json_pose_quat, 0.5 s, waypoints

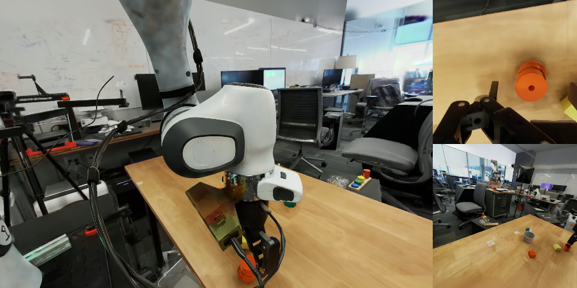R 406 -135 51, 0 1 -100, 12 99 1, 80. Camera 205 -357 403, 51 80 -31, 83 -55 -6
{"arm": {"position": [0.406, -0.135, 0.051], "rotation": [0.002, -0.059, -0.998, -0.003], "gripper": 0.080}}

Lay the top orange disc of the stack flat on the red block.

{"arm": {"position": [0.408, -0.136, 0.047], "rotation": [0.001, -0.059, -0.998, -0.002], "gripper": 0.081}}
